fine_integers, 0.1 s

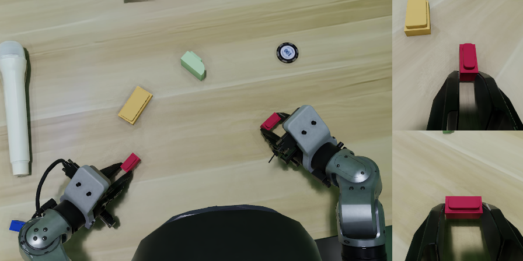R 252 -123 30, 65 51 -56, 61 -79 -1, 31. L 200 140 16, 57 -65 -50, -75 -67 1, 15. Camera 112 24 707, 21 -2 -98, -10 -99 0
25206,-12295,2962,-23948,-8130,-12593,3080,19991,13965,1625,22019,-9817,12677,1503

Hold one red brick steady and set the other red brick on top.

25201,-11555,4339,-23594,-8695,-12394,0,20376,12770,1925,21561,-10397,12393,0
